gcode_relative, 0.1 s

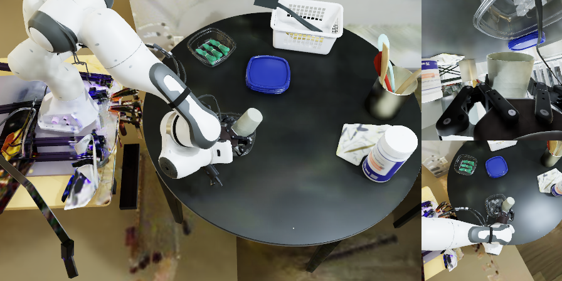R 601 -195 161, 68 61 -40, -59 78 20, 66. Camera 464 -888 1241, 2 51 -86, 100 -4 -1

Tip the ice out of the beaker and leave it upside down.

G91 G1 X-13.4 Y-24.6 Z1.1 A1.2 B-3.1 C2.1 S26.0
